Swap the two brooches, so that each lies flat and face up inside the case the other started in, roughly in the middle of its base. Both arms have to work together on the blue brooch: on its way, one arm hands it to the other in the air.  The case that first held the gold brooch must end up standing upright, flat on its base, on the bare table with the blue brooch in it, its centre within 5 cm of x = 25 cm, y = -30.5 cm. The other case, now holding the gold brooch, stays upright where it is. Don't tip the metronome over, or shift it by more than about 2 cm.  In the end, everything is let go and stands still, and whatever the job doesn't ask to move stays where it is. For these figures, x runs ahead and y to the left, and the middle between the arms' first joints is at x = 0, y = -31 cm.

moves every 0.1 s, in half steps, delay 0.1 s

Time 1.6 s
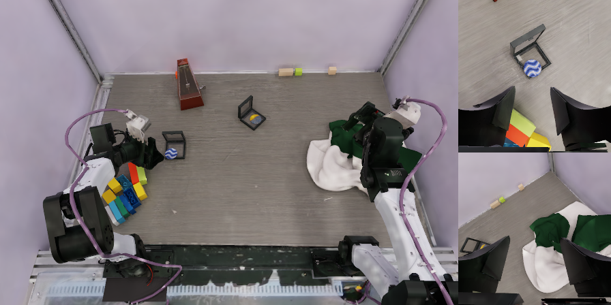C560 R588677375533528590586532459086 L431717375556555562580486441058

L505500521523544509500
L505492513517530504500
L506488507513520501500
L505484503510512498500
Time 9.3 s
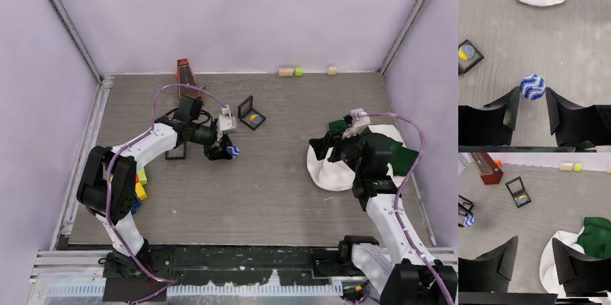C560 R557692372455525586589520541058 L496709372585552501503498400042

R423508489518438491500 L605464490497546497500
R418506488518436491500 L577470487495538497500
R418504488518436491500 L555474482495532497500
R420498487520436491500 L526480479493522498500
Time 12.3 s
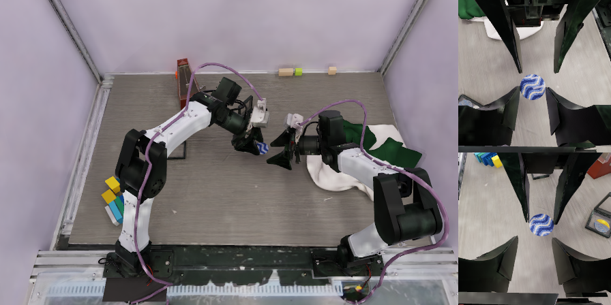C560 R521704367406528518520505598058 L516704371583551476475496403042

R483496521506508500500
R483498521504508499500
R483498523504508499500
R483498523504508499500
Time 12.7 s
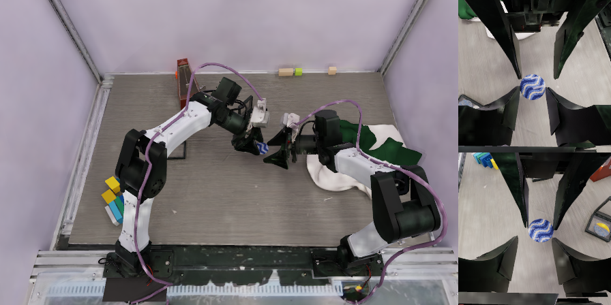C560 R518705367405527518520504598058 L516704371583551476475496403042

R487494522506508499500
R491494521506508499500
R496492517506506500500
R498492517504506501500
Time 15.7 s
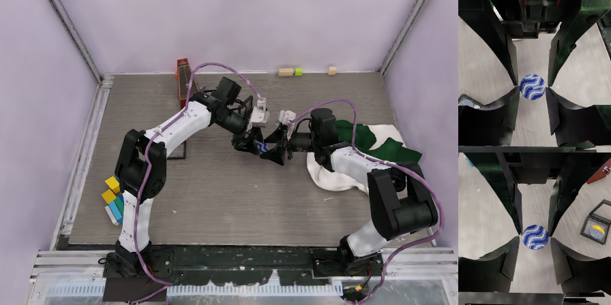C560 R516704370406527521523502597052 L516704371583551477475497403042

R500498500502500500492
R500498502502500500492
R500498502502500500492
R500498500502500500492
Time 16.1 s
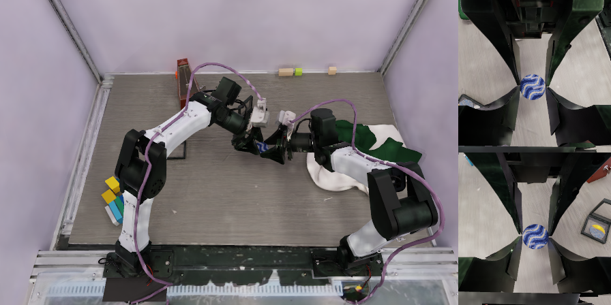C560 R516705370406528522523502597043 L516704371583551477475497403042

R500498500500500500492
R500498500500500500495
R500498500500500500495
R500498500500500500506
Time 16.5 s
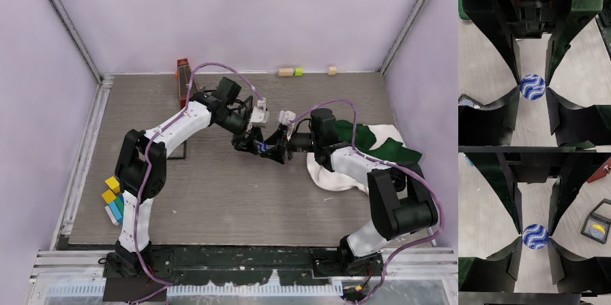C560 R516705370406528522523502597042 L516704371583551477475497403042

hold
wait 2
L500502500500500500516
L500502500500500500516
L500502500500500500513
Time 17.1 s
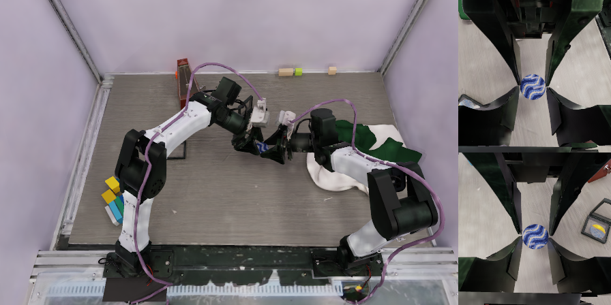C560 R516705370406528521523503597042 L516704371583551477475497403051

R499494502
R499494502
R499494502
R520494499 L474498504
R540494494 L451494510
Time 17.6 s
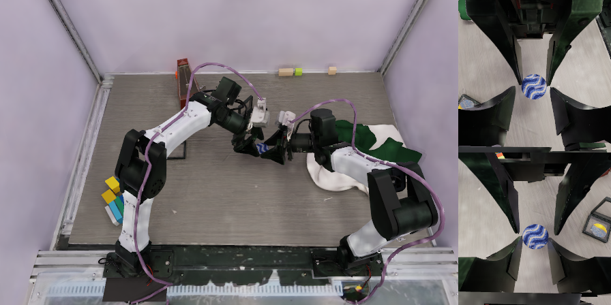C560 R516705370406528521523503597042 L516704371583551477475497403057

R572496484 L442500523500486500500
R594502474 L437504537500472498500
R597512461496494501500 L460512537499460496500
R591520450492490502500 L486520541501452496500
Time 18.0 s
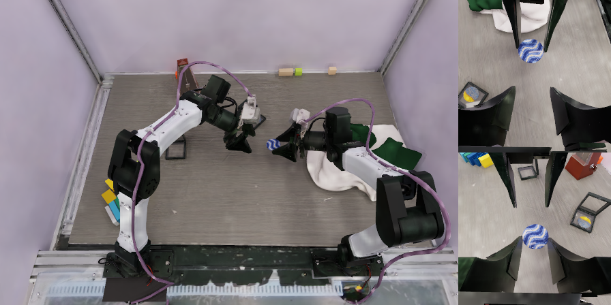C560 R527702371408528527527498596042 L509703374585551484482498402057

R565520448491488504500 L505524550501446496500
R548512455491488506500 L513526559503442495500
R522500465494488508500 L514522564504440493500
R506496474496488507500 L518520562506440492500
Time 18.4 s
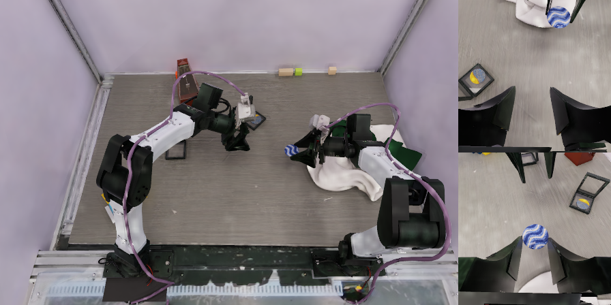C560 R540704367408530526527499596042 L507707380586550505506499400057

R497498480494490508500 L517516560506438492500
R494500485494492508500 L514512563506438492500
R495500487494494508500 L511510561508436492500
R495500489494496508500 L508512562508436492500
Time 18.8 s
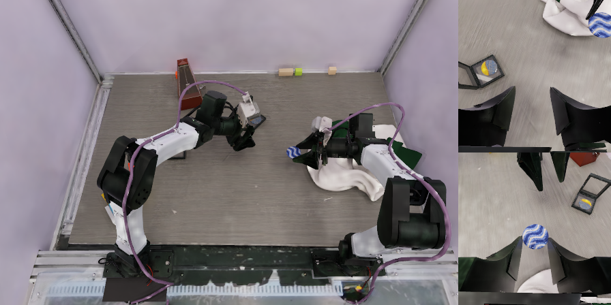C560 R540704366407530523524498597042 L510710387583549528532500405057

R496500493494498508500 L505518561506436492500
R499502496495498505500 L505524561506436492500
R500504498495500503500 L503532561504434493500
L500550558502434493500
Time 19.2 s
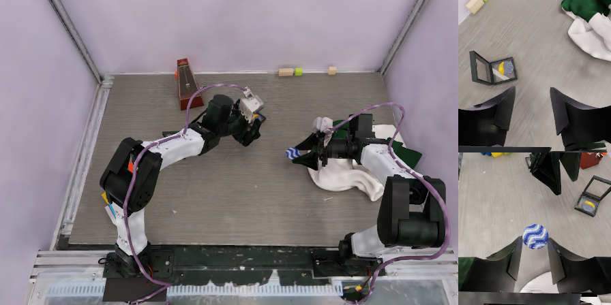C560 R540704364406527521522501598042 L512708394574543552556503417057

L496564557499434496500
L494564557499434496500
L494554559501432496500
L498538565505432495500
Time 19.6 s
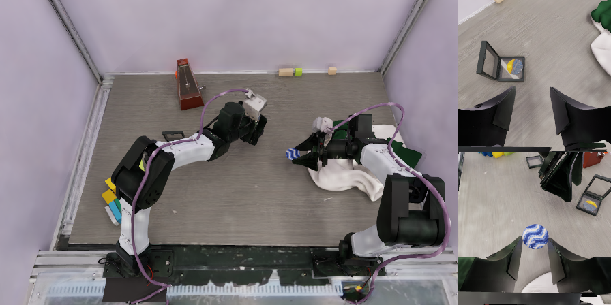C560 R540704364406527521522502598042 L513714399558543569576502435057

L500528566508432492500
L497530563508432492500
L492536560507432494500
L491542554505432495500
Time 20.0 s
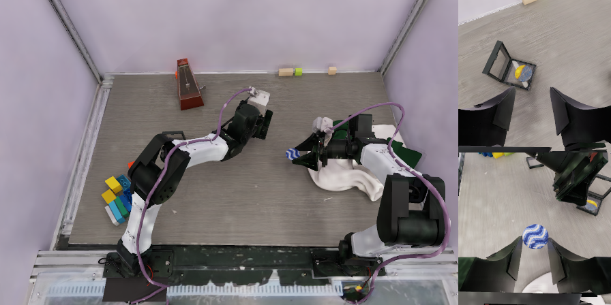C560 R540704364406527521522503597042 L515716407538539584591502458057

L488546549503436497500
L483552539500438500500
L478556528499446502500
L476558520497454505500
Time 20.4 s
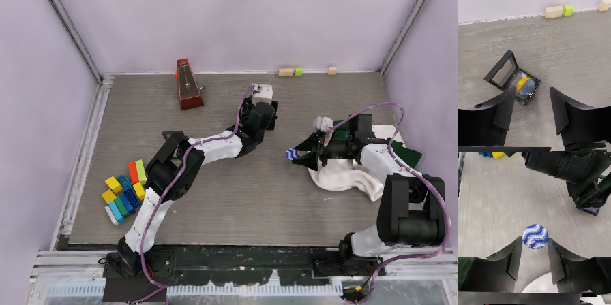C560 R540704364406527521522503597042 L518716415517534593599498483057

L475556508496468507500
L478550502496478507500
L481548499496484507500
L487544497496488507500
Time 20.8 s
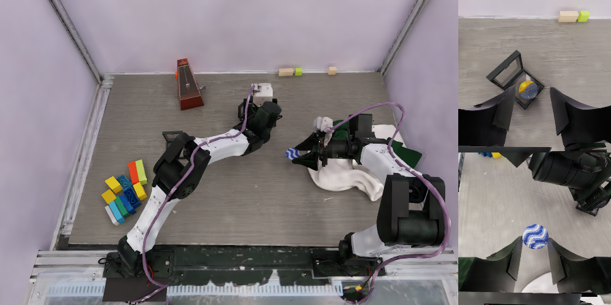C560 R540704365406527521522502597042 L516717417505534594600497496057

L489544497496490507500
L491544498496492507500
L493542496496494507500
L495532495496496507500
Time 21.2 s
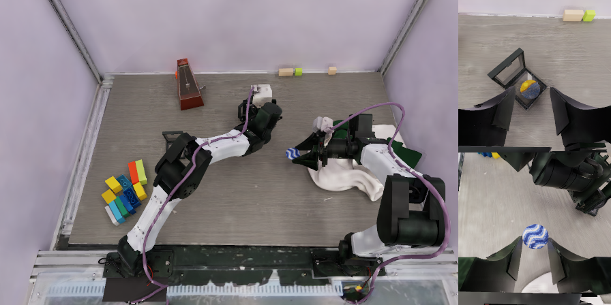C560 R540704365406527521522502597042 L515720417502534594600498499057

L498510499
L500494502
L501488504
L500492502
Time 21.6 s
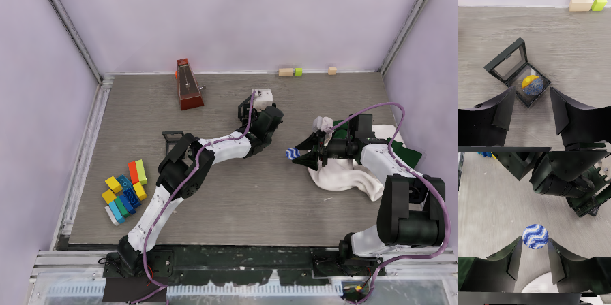C560 R540704365406527521522502597042 L515724417499536593600501501057

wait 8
L499506513
L497514521
L499518527
L501524529
L497526528
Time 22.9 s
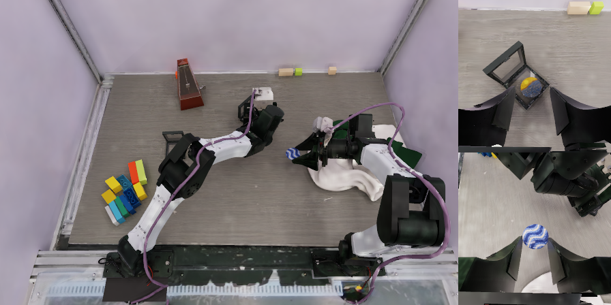C560 R540704365406527521523502597042 L515723418499535594600500501057

L495530522
L496528517
L498524515
L500522515
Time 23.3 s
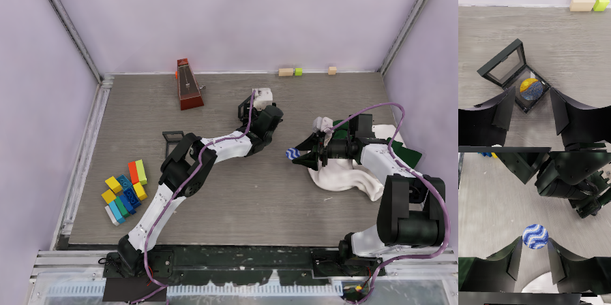C560 R540704365406527521523502597042 L515726419499536593600500501057

L499524513
L497524513
L497524511
L497522511
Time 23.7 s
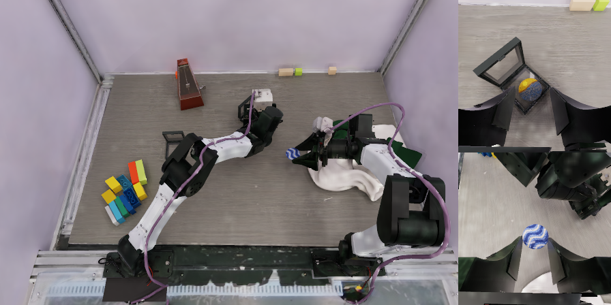C560 R540704365406527521523502597042 L515727420499535594600500501057

L495520512
L494520510
L494520510
L494520510
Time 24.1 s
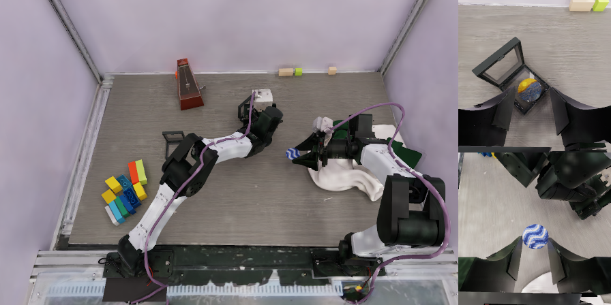C560 R540704365406527521523502597042 L516727420500535594600499501057

L494520508
L495514505
L499502504
L502494501
